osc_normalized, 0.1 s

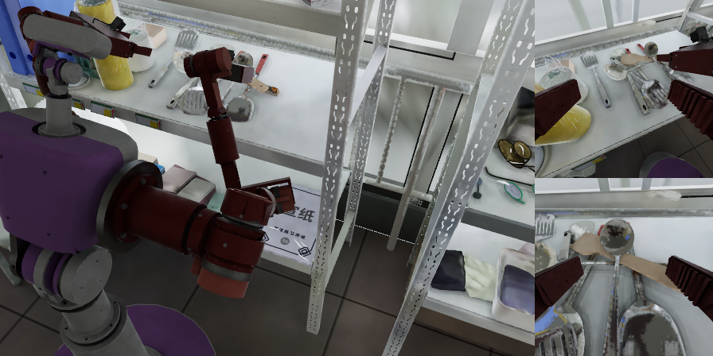R 723 -48 93, 84 5 -54, 6 -100 -1, 92. L 578 179 204, 78 -26 -57, -35 -94 -5, 92. Base. Head 0 46. Camera -342 -620 867, 64 28 -71, 40 -91 0

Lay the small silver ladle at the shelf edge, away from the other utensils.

[0.017, 0.038, -0.037, -0.001, -0.023, 0.005, -1.00, 0.000, 0.000, 0.000, 0.000, 0.000, 0.000, -1.00, 0.000, 0.000, 0.000, 0.000, 0.000]
